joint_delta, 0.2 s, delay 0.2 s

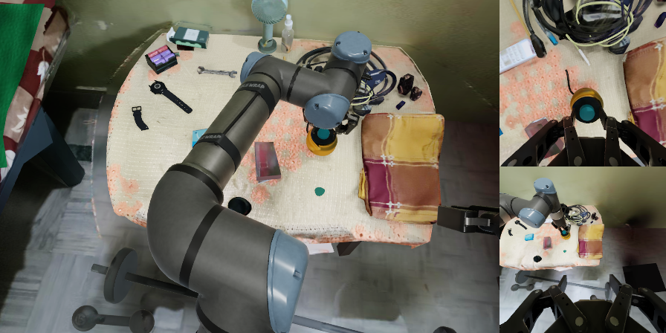R joints -72 -54 -112 -78 82 15, 374 -304 405, 46 1 -89, 2 -100 0, 88. L joints -110 -139 -55 -76 90 -4, 711 -139 74, 0 0 -100, -27 -96 0, 53. Camera 149 11 948, 45 4 -89, 9 -100 0

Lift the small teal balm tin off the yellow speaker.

L500500499501500500460
